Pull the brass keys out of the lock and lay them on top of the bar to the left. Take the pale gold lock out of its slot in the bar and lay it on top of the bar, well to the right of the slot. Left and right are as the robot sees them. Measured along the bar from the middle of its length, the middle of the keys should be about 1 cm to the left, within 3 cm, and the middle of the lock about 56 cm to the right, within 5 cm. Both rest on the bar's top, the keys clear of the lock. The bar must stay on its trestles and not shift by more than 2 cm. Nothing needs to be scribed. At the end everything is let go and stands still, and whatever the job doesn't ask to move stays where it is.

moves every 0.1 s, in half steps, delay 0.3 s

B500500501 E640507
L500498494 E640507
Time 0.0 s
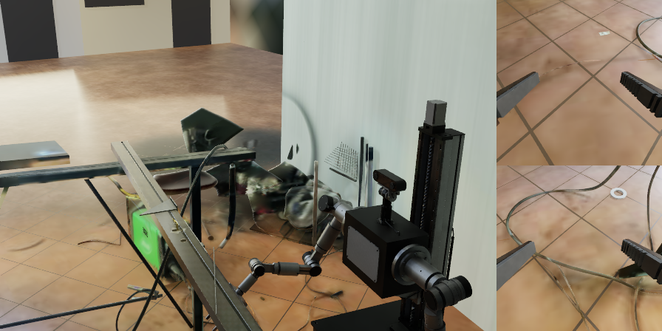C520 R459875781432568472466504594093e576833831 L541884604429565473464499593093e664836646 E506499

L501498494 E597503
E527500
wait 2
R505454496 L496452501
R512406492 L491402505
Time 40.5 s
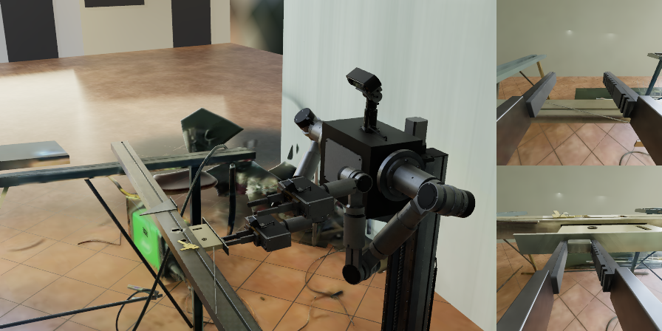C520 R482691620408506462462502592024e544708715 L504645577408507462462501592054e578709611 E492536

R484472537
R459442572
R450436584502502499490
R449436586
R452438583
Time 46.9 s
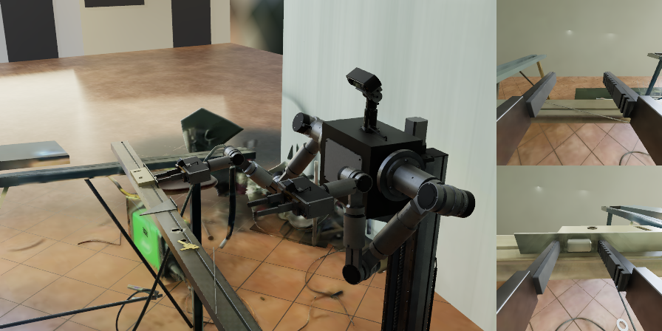C520 R417685728408511462462501592043e534721790 L504645577408507462462501592054e578709611 E492536

hold
R533476515
R565452529
R575446531
R574448533
R541470519
R511492505
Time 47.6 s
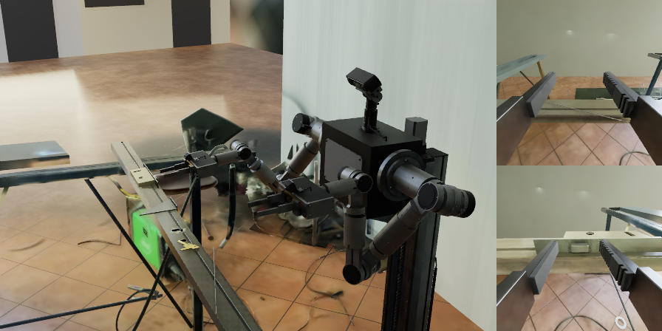C520 R428677732408511462462501592045e536720793 L504645577408507462462501592054e578709611 E492536

hold
hold
hold
hold
hold
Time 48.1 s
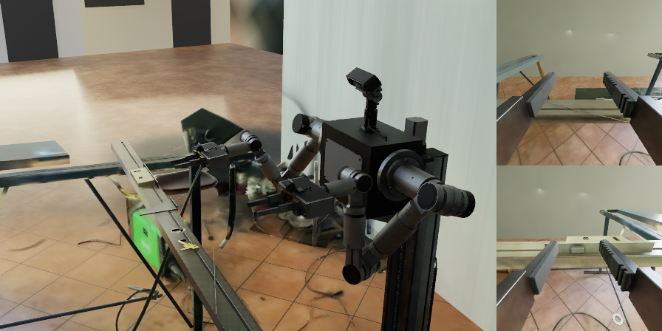C520 R434673735408511462462500593045e537719796 L504645577408507462462501592054e578709611 E492536

hold
hold
hold
hold
hold
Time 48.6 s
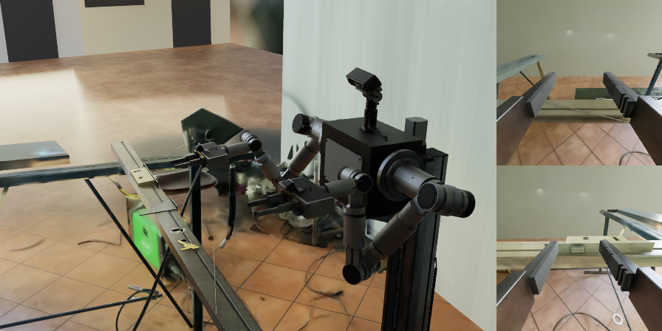C520 R434673735408511462462500593045e537719796 L504645577408507462462501592054e578709611 E492536

hold
hold
hold
hold
hold
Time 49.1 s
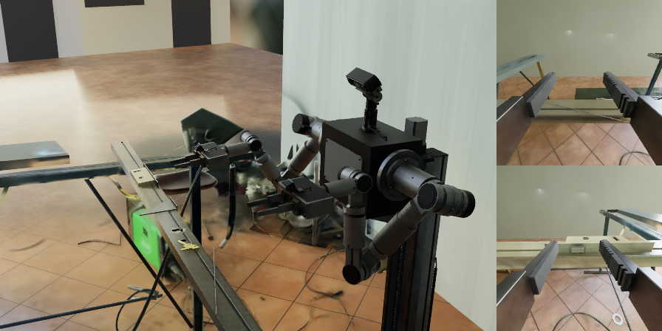C520 R434673735408511462462500593045e537719796 L504645577408507462462501592054e578709611 E492536

done
